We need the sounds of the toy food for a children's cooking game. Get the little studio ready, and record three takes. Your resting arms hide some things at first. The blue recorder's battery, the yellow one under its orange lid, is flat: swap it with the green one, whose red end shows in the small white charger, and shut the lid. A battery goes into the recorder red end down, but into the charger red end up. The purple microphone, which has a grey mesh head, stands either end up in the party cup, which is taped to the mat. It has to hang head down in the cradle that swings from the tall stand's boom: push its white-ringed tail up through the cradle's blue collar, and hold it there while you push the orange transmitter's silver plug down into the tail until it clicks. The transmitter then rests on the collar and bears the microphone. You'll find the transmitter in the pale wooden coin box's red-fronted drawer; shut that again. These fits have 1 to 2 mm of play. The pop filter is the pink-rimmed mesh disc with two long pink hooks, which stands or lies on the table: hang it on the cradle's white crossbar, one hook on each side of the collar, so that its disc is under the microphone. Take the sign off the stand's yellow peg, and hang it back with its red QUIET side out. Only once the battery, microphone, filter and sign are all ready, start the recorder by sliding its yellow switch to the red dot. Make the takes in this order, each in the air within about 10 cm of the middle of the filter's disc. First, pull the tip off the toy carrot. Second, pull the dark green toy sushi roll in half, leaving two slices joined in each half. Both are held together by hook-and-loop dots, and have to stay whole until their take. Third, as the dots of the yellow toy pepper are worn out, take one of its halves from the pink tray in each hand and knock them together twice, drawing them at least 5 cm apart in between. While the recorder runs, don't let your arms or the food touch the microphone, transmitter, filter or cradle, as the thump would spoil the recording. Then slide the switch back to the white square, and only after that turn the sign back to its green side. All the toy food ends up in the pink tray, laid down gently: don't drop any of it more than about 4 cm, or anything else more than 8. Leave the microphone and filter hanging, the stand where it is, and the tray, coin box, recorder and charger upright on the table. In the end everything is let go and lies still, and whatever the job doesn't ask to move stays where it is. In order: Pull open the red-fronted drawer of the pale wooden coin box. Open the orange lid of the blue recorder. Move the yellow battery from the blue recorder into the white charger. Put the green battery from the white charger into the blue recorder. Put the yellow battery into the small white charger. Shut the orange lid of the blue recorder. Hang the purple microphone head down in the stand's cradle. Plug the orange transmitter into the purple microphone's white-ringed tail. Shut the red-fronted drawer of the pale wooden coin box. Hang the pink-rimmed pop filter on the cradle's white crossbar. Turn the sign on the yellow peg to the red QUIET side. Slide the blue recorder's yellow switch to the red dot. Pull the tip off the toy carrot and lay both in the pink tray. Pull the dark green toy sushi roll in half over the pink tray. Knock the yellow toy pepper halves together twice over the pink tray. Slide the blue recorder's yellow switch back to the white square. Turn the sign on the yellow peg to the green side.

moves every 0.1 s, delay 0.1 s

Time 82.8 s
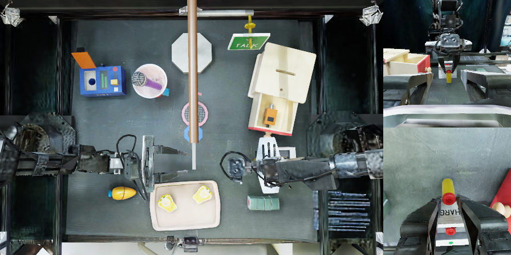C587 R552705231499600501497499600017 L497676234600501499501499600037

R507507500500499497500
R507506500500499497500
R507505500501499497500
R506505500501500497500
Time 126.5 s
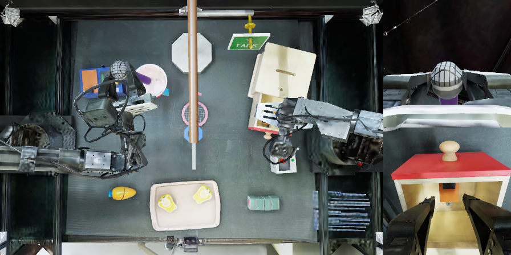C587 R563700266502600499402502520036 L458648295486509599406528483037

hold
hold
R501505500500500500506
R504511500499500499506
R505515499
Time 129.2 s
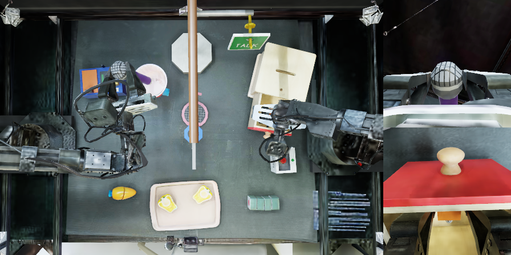C587 R563710266501600498402501520031 L458648295486509599406529483037

hold
hold
hold
L499499500
R500500500
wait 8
R497485501497500503490
R494471502493500506490
R492467503493501507490
R491464503490501508490
R493464500488500507490
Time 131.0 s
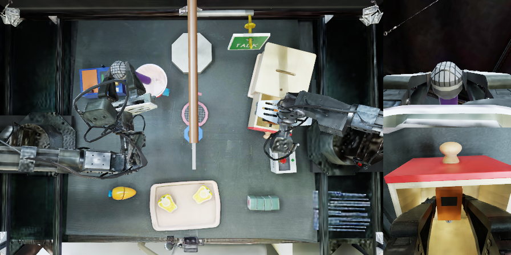C587 R563703266497599490402499520031 L458647295486509599406529483037

R493469501489501506490
R494473499486501505490
R495476497484500504490
R495480498487500504490
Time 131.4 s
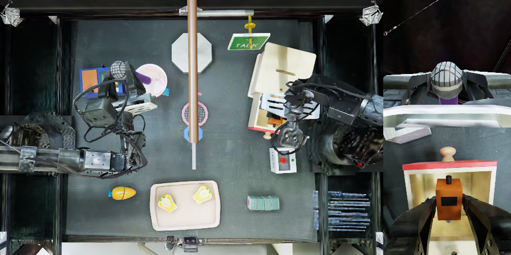C587 R563694265492596474402498520031 L458647295486509599406529483037

R495484499492501504490
R494486499497500504490
R494486500499500504490
R494487501500500504490
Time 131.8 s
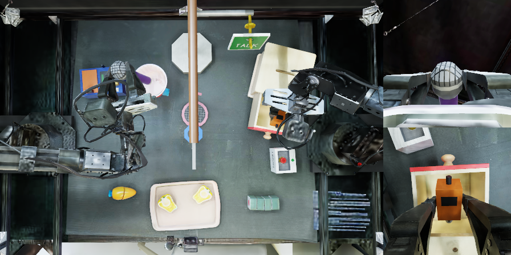C587 R563690264490593465402497521031 L458647295486509599406529483037

R494487501500500504490
R494487501500500504490
R494488501500500504490
R494488502501500504490
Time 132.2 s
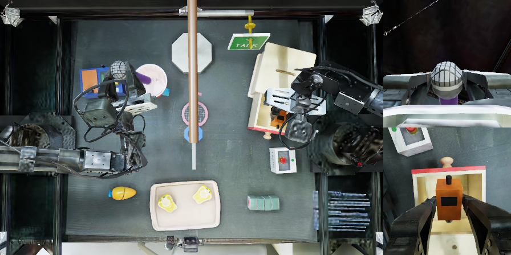C587 R563688264488592464402496522031 L458647295486509599406529483037

R494490502501500503490
R495492502
R495493502
R495494502
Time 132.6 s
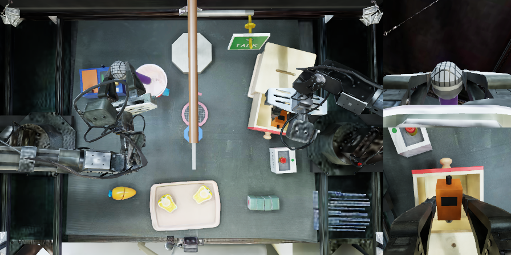C587 R563687264487592464403495522031 L458647295486509599406529483037

R495494502
R495494502
R496495502
R498497501
R498498500
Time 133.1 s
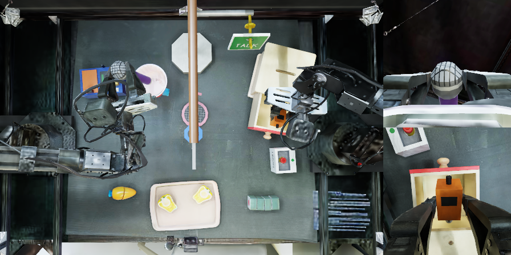C587 R562686264485592464403493522031 L458647295486509599406529483037

hold
R501497497506503502490
R503495494513505504490
R502494492516506507490
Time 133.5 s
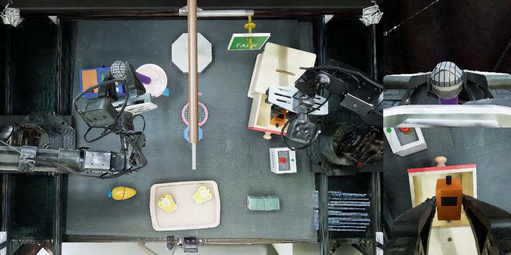C587 R561684265482593469404490524031 L458647295486509599406529483037

R501493491517506509490
R500492493516507511490 L500500500497502522490
R499491494515507513490 L500500500493505545490
R497491496513507515490 L500500500491506558490
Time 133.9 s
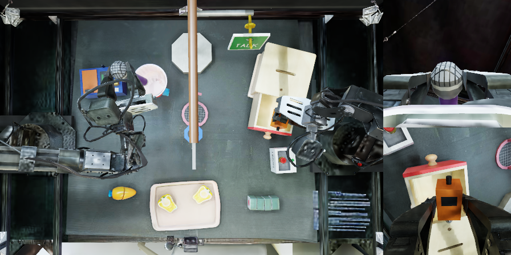C587 R561680262468594491409472530031 L457647295486509599402511485037

R496491497511508516490 L501499500491506560490
R495492497509508516490 L503500500491506559490
R493492498507509517490 L503500501491506558490
R491492499505509518490 L503500501491506559490
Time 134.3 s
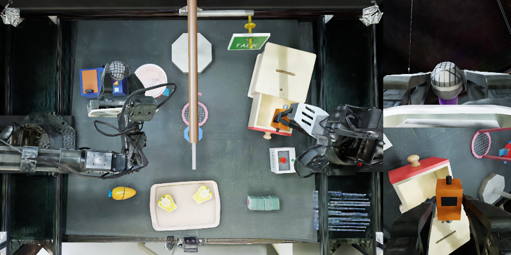C587 R559675261449585507421450535031 L458648295485510598423437495037

R490491500503508518490 L503500501491506559490
R488491502501509518490 L503500501491506558490
R487492502500509518490 L504500501491506558490
R485491502498509518490 L503500500491506558490
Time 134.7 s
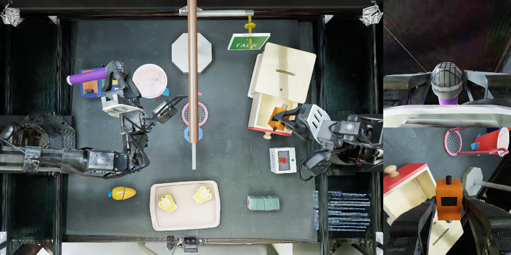C587 R555670262432571517440432543031 L458649295485509598491401508037

R485491502497508518490 L503501500491506558490
R485491503495508518490 L502502501491506559490
R484490502494507518490 L501502500491506559490
R483492501493506517490 L501502500491506560490
